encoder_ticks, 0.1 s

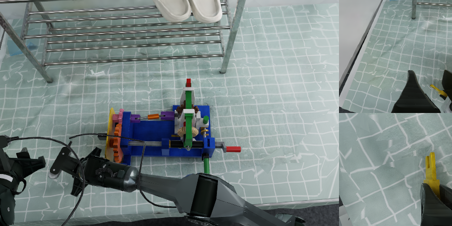R joints 72 138 -123 -9 50 10, 215 257 51, 25 40 -88, 90 -43 6, 11. L joints 18 38 -48 1 55 0, 203 351 263, 68 26 -69, 25 -96 -12, 39. Camera -8 -1 899, 43 -1 -90, -5 -100 -1
2865,3616,648,1947,2615,2161,11,2250,2476,1501,2055,2678,2044,39

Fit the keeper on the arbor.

2862,3495,715,1895,2682,2060,0,2250,2476,1501,2055,2678,2044,39
